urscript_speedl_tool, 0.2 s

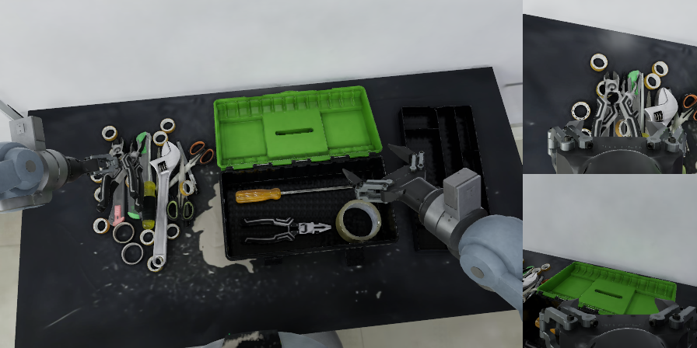R 196 781 280, -45 58 68, 87 10 49, 103. L -345 910 300, 15 93 33, 97 -21 15, 88. Camera 1014, 0 95 30, 100 0 0

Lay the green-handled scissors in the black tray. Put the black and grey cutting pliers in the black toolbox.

speedl(in_tool([0.055, -0.053, 0.081, 0.14, 0.11, 0.17]), a=5) # right
rq_move(0) # right
speedl(in_tool([0.000, 0.000, 0.000, 0.00, 0.00, 0.00]), a=5) # left
rq_move(37) # left
